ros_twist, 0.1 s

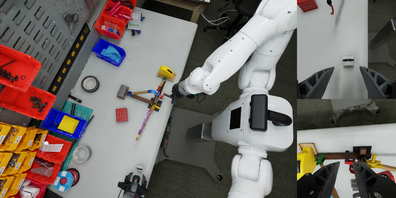R 339 -106 124, 33 -5 -94, 19 98 2, 24. L 423 347 82, 1 -45 -89, -100 2 -2, 50. Camera 406 179 966, 6 -26 -96, -98 -22 0

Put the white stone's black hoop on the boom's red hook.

right_twist: {linear: {x: 0.000, y: 0.000, z: 0.000}, angular: {x: 0.00, y: 0.00, z: 0.00}}
right_gripper: {position: 0.024}
left_twist: {linear: {x: 0.007, y: -0.009, z: 0.010}, angular: {x: 0.00, y: 0.00, z: 0.00}}
left_gripper: {position: 0.050}
